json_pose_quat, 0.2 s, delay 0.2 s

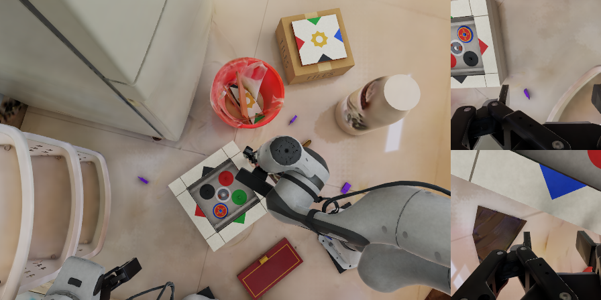R 357 -139 120, 0 2 -100, 88 48 1, 53. L 305 315 401, 0 -14 -99, 0 99 -14, 88. Camera 373 42 1100, 8 -11 -99, -49 -87 5
{"right": {"position": [0.357, -0.139, 0.120], "rotation": [0.004, -0.510, -0.860, -0.008], "gripper": 0.053}, "left": {"position": [0.305, 0.315, 0.401], "rotation": [0.001, -0.002, -0.998, 0.071], "gripper": 0.088}}

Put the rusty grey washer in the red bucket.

{"right": {"position": [0.342, -0.037, 0.148], "rotation": [0.004, -0.214, -0.977, 0.000]}, "left": {"rotation": [0.002, -0.003, -0.998, 0.070]}}
